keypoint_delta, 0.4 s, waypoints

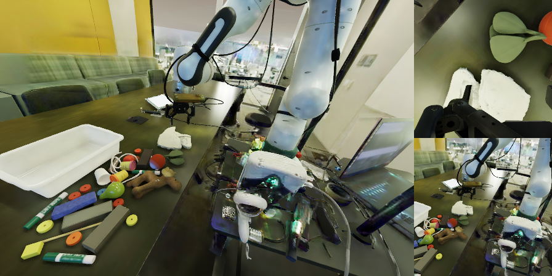R -94 334 656, -1 100 -4, -88 -2 -47, 86. Camera 531, 8 52 85, 99 -15 0

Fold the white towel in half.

R562620602514497469490502550
